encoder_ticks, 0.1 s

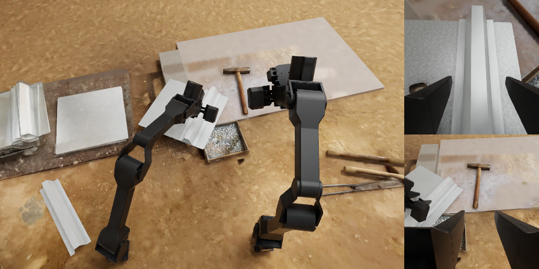R joints -10 85 102 -60 -11 -11, 388 -282 337, 74 8 -67, 11 -99 0, 34. L joints -31 133 113 -28 -3 -4, 527 -59 98, 60 -30 -74, -44 -90 0, 62. Camera -119 -40 925, 53 -2 -85, -6 -100 -1
1938,3019,3212,1363,1920,1925,34,1691,3557,3335,1728,2009,2005,62

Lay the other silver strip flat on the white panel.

1938,3019,3212,1363,1920,1925,34,1691,3546,3332,1721,2009,2005,62
